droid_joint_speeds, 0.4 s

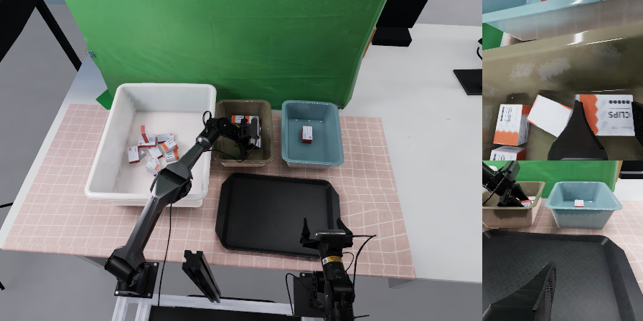R joints 1 -2 1 4 22 -4, 172 -286 139, 95 5 -31, 6 -100 1, 100. L joints -27 153 -144 -32 56 78, 524 -67 53, 26 -61 -75, -96 -5 -28, 46. Camera -142 -46 1029, 51 3 -86, 6 -100 1

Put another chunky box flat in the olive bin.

[0.00, 0.00, 0.00, 0.00, 0.00, 0.00, 0.00, 0.00, -0.01, 0.03, -0.01, -0.02, 0.02, 0.36]
